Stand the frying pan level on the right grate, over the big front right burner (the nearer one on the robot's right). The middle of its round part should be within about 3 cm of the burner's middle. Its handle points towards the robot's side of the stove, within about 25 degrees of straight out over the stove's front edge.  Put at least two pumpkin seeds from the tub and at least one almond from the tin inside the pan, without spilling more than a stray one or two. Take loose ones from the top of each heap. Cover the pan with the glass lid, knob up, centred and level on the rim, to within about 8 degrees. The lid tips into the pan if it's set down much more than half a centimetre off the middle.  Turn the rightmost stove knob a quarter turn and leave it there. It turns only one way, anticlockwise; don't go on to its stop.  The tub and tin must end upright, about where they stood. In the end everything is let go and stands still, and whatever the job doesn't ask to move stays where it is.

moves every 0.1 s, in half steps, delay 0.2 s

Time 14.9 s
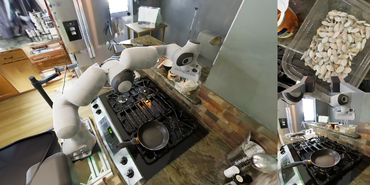C544 R581655435500600500582500443021e475599380

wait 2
R515514506503490497500
R529528511508480493500
R529528511508480493500
R536532513510478491500
R539530515510478491500
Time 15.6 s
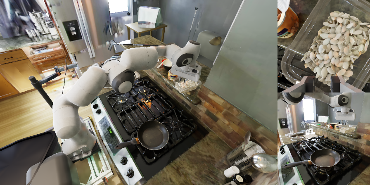C544 R582658436501600502585500447021e475601380

R537524515510480491500
R530524513508484491500
R525522511506486494500
R518516509504490494500
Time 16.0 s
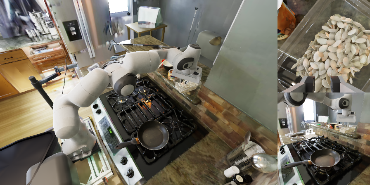C544 R586662438503600505588499453021e477604380

R515514508503492497500
R513514506503492497500
R511512507503492497500
R510514505503494497500
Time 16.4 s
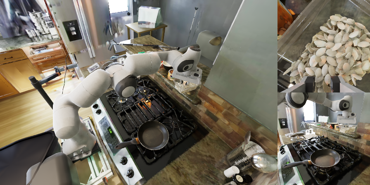C544 R587665438504600505589499454021e478606381

R510516505503494497500
R510514505503494495500
R510510505503494495500
R508506504503494497500
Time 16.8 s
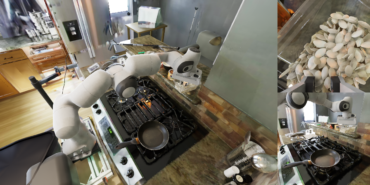C544 R587667438504600505589499455021e478608381

R505504503503494497500
R505504503503494497500
R505504503503494497500
R503504503
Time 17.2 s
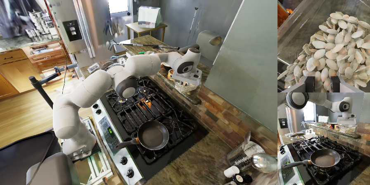C544 R588667438504600506589499455021e479608381

hold
hold
R500502500500500500495
R499502498500500500495
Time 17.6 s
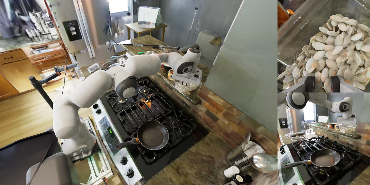C544 R588668439505600507590498457021e479608381

R499502498500500500492
R497502499498500501494
R497502499498500501495
R497502499498500501495
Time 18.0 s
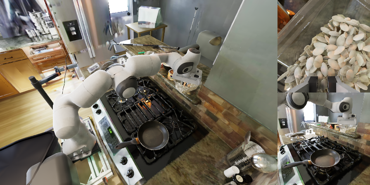C544 R589668439506600507590498457009e479608381

R497502499498500501495
R497502499498500501495
R497500499498500501506
R497500499
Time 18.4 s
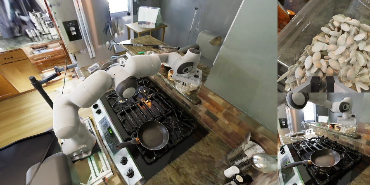C544 R589668439506600507590498457009e479608381

hold
hold
R497480497
R495458497
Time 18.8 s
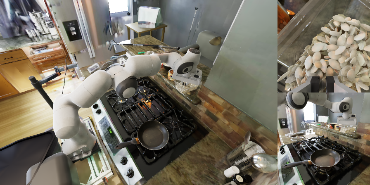C544 R589668439506600507590498457009e479608381

R492436496
R492418496
R483406487
R472404478
R451410459
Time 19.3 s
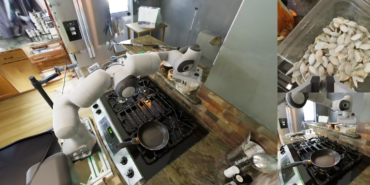C544 R587661438505600507590499457009e477604380

R432418442
R421432419
R412446400
R405468380
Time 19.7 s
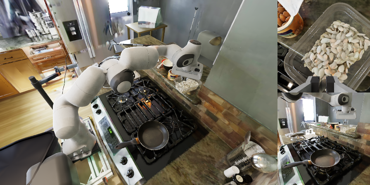C544 R583652435505600506590498457009e473595377

R400484362
R394506356502504499500
R389520355502508499500
R387540361502516499500
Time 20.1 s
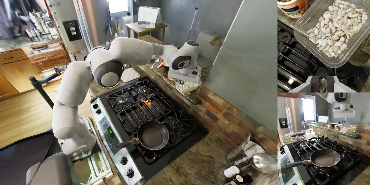C544 R572650416504600505590498457009e461576368

R385552367502520499500
R385566374502526499500
R388574377502530499500
R391578380500532500500
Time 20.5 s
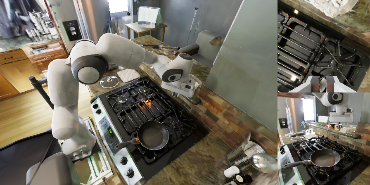C544 R557660394502600503586500450009e450567360

R393578381500536500500
R400576388499536498500
R407574390499536498500
R424572409499530496500
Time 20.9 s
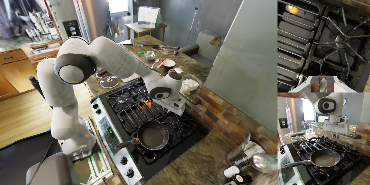C544 R543674377499600501579501439009e444563355

R439570425499524496500
R463570453500516494500
R482570470500512494500
R496576482500508494500
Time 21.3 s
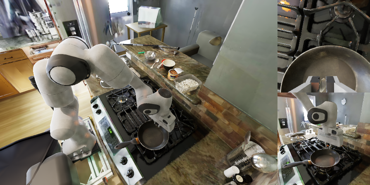C544 R529690361497600499570502429009e443562353

R506584485501506496500
R514560491503504495500
R520534498503502495500
R526510502503502495500
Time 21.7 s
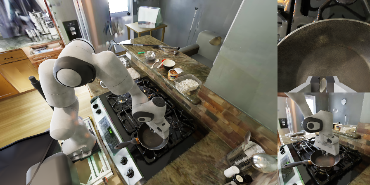C544 R524702358497600499568501427009e448564353

R527494506502500493500
R530490507502500493500
R528490508502500493500
R525492506503500495531
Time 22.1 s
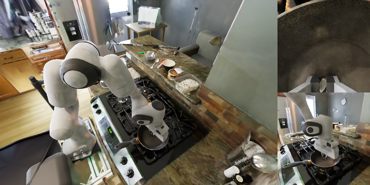C544 R525704357498600499568500427009e451566354

R518494504501500497531
R511498501502500499519
R504502499
R499504498
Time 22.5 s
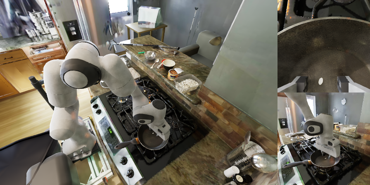C544 R528702358501600500568499427041e451566353

R498506501
R498504501
hold
hold
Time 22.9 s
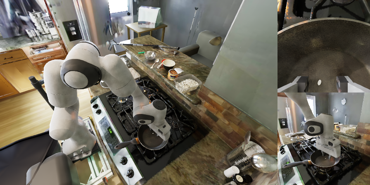C544 R528703358500600500568500427038e451566353

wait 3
R500462500
R500424500
R499390503
R497364503
R507362527499504498500
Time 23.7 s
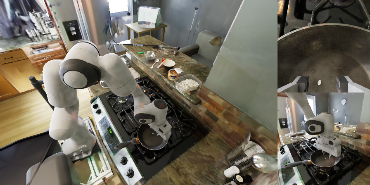C544 R529698359500600501568501427038e448564353

R515372552499506496500
R531390587498510494500
R545406616498512494500
R555416629498512494500
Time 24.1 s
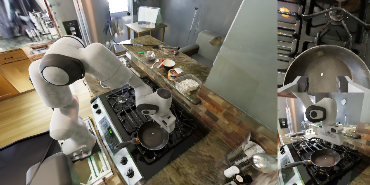C544 R532681363501600504567502426038e439560351

R563420633498514494500
R568424629498516494500
R574428627498516494500
R577434626496516495500
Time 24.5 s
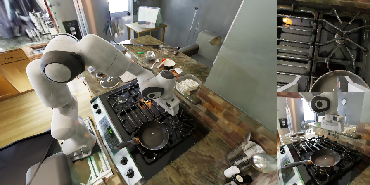C544 R541665386506600507564501423038e437560355

R581436625496516495500
R586446619494514496500
R589456616494514496500
R593472608495514497495
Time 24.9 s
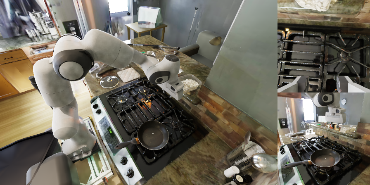C544 R551654406510599509559502420038e443563360

R597484603495512497495
R601498595493510498491
R603508590491508497491
R607520587491508497495
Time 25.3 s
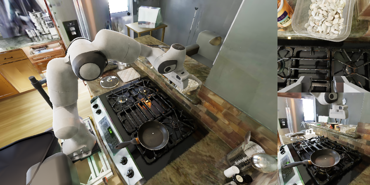C544 R563650422511599511557503418030e452570367

R608526584491508497500
R610530584491508497500
R612530583491506497500
R585522560491506497500
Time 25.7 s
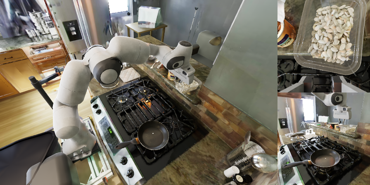C544 R575653435510599511556503417025e464583374

R561512539492506494500
R538500519492506494500
R521490508492506494500
R512486504492506494500
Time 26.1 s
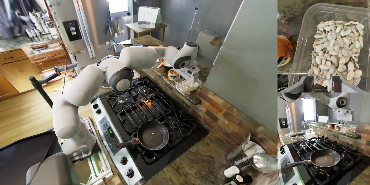C544 R585657442509599511556504418025e473596380

R509486501490508495500
R505492503492506496500
R501498504495504497500
R500504500
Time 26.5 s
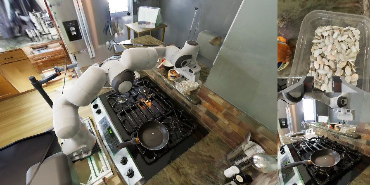C544 R586655442511599508555501416025e474599381

R499506498
R501504496
R501500496
hold
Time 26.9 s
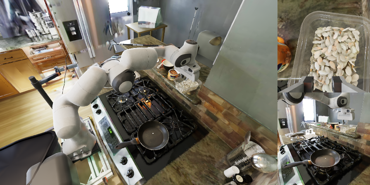C544 R586656443512599507554499416025e475600381

hold
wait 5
R508508497499482498496
R517520494499466496500
R527532493501452496500
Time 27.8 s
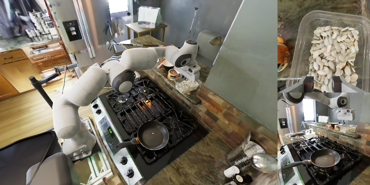C544 R586656442512599506555499416023e475601381

R535540491501448496500
R534536493503460497500
R530534496503470497500
R525530500503476497500
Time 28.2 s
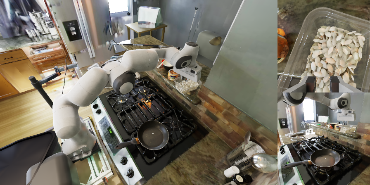C544 R588660441512599507571497430019e476603381

R520522502503482497500
R516522503504488499500
R513522502504492499500
R513520502504494499500
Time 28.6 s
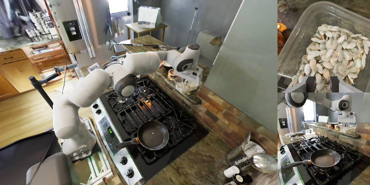C544 R590663441512599508577496436019e478606381

R513522500504496499500
R513524500504496499500
R511524501504496499500
R511520501504496499500
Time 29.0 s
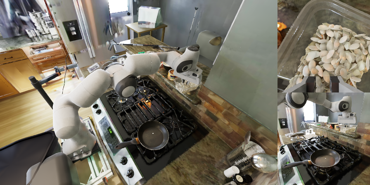C544 R590665441512599508577496437019e478607381

R510514499504496499500
R508510499504496499500
R508506499504496499500
R508506499504496499500
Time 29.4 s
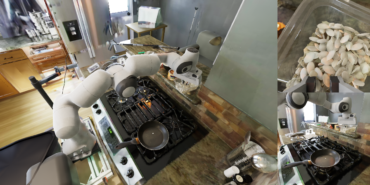C544 R591667441512599508577496437019e478608381

R508508497
R506508498
R504506499
R502504499
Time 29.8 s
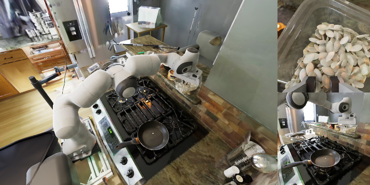C544 R591667441512599509578496437019e478608381

hold
R501504502
R500504500
R500504500
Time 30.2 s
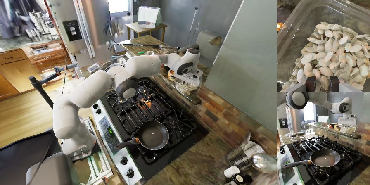C544 R592667441512599510578496438019e479608380

R500504500
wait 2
R500504500500500500495
R500504500500500500495
R500502500500500500492
R499504498501500502495
R498502501501500502495
R498502501501500502495
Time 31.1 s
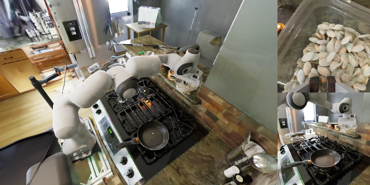C544 R592668441513599510578496438009e479608380

R498502501501500502495
R498502501501500502495
R498502501501500502506
hold
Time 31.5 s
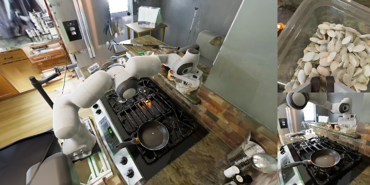C544 R592668441512599510578496438009e479608380

hold
hold
hold
hold
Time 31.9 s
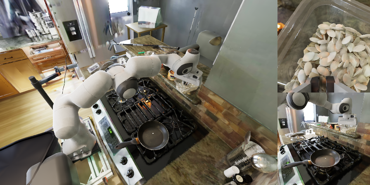C544 R592668441512599510578496438009e479608380

R497478499
R496456499
R495438497
R493422498
R482414489
R468408481
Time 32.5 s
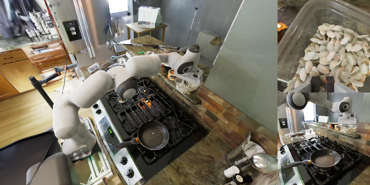C544 R592664441512599510578497438009e479607380

R448410464
R428414448
R412428426
R405440409
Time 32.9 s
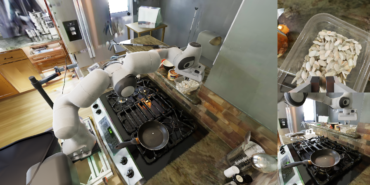C544 R590655439512599510578496438009e477602378

R398462384
R393480367
R388500354
R384514347500504500500
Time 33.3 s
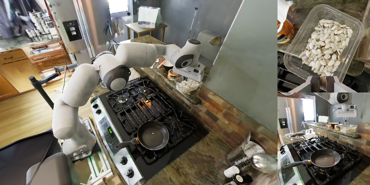C544 R582648426511599510579497438009e467584370

R378530347498506501500
R374542348499508503500
R371556351497510503500
R371564353497512503500
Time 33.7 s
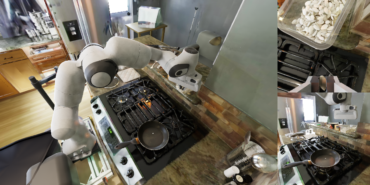C544 R572653407509599508578498438009e458573363

R371570357497514503500
R373572359497514503500
R374570361497514503500
R376570362497514503500
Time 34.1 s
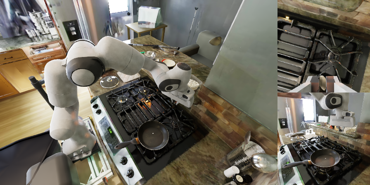C544 R556667384504600504575499434009e449565356

R380568367497514503500
R387568373496512501500
R402568393497510499500
R417568414497508497500
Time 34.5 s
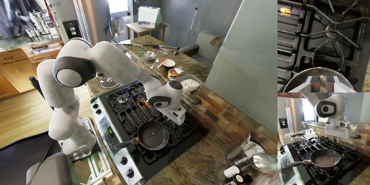C544 R543679367500600501571501429009e446563352

R436570441499506496500
R453572459
R467580471
R475584475
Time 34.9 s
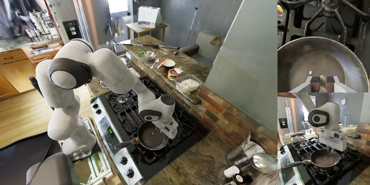C544 R532692354498600500568501427009e447564350

R483560480
R489534485
R492508490
R496492493502502493500
